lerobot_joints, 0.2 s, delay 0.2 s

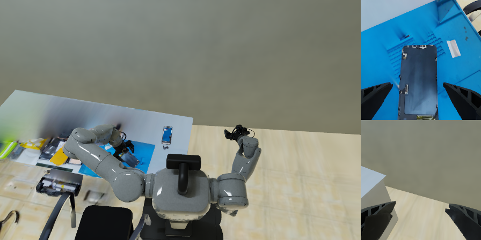R joints -92 -82 118 -119 -27 50 61, 465 -314 202, 80 19 -57, 26 -96 5, 79. L joints 154 31 -101 -86 -13 -33 -38, 293 377 45, -18 -27 -95, -82 57 0, 78. Camera -191 7 1265, 55 2 -83, 6 -100 2
{"right_j1.pos": -91.5, "right_j2.pos": -81.8, "right_j3.pos": 118.0, "right_j4.pos": -119.1, "right_j5.pos": -26.6, "right_j6.pos": 50.4, "right_j7.pos": 60.8, "right_grip.pos": 100, "left_j1.pos": 154.0, "left_j2.pos": 31.4, "left_j3.pos": -101.1, "left_j4.pos": -85.9, "left_j5.pos": -13.3, "left_j6.pos": -33.4, "left_j7.pos": -37.7, "left_grip.pos": 99}

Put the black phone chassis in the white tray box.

{"right_j1.pos": -91.5, "right_j2.pos": -81.8, "right_j3.pos": 118.0, "right_j4.pos": -119.1, "right_j5.pos": -26.6, "right_j6.pos": 50.4, "right_j7.pos": 60.8, "right_grip.pos": 100, "left_j1.pos": 157.1, "left_j2.pos": 32.4, "left_j3.pos": -102.1, "left_j4.pos": -84.3, "left_j5.pos": -12.6, "left_j6.pos": -33.8, "left_j7.pos": -35.8, "left_grip.pos": 100}
